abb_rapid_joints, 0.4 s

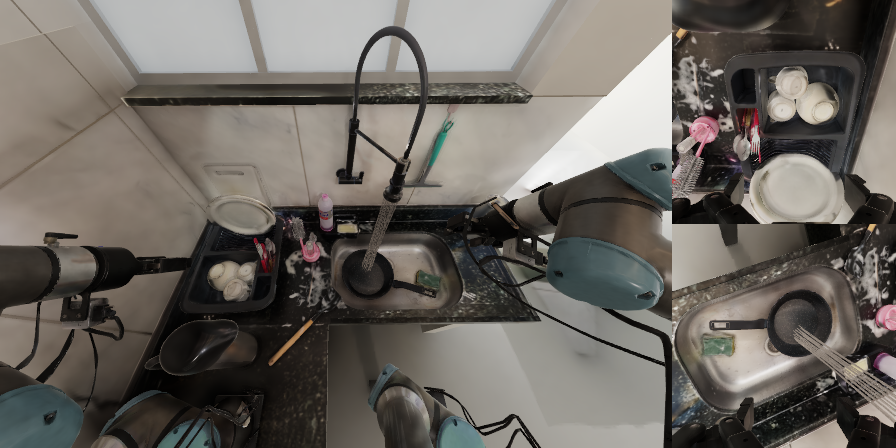R joints 53 -109 99 -89 -72 -15, 438 -365 416, 31 14 -94, 30 92 24, 74. L joints 73 -126 112 -102 -82 -16, 369 371 424, 46 1 -89, -1 100 0, 88. Camera 176 -30 853, 58 0 -82, -1 -100 0
T_ROB_R: MoveAbsJ [53.2,-109.4,98.5,-89.2,-72.5,-15.4], vmax, fine, tool0;
T_ROB_R: g_MoveTo 74.0;
T_ROB_L: MoveAbsJ [73.2,-126.4,111.9,-102.0,-82.1,-15.6], vmax, fine, tool0;
T_ROB_L: g_MoveTo 87.6;

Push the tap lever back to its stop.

T_ROB_R: MoveAbsJ [56.6,-85.9,78.6,-73.8,-61.6,13.8], vmax, fine, tool0;
T_ROB_R: g_MoveTo 55.6;
